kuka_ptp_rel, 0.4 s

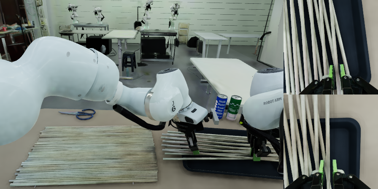R joints 12 -13 -15 -148 -19 132 109, 418 -455 50, -1 -17 -99, -99 11 -1, 17. L joints -42 35 -11 -87 -15 138 56, 442 -231 51, -4 -39 -92, -99 12 0, 17. Camera -89 -15 554, 89 0 -45, 1 -100 2

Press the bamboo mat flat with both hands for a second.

R: PTP_REL {A1 1.98, A2 -3.28, A3 3.40, A4 0.92, A5 -0.33, A6 -3.37, A7 -1.14}
R: GRIP(16.9)
L: PTP_REL {A1 1.04, A2 -7.63, A3 0.67, A4 -8.65, A5 -0.67, A6 2.97, A7 -4.63}
L: GRIP(17.2)
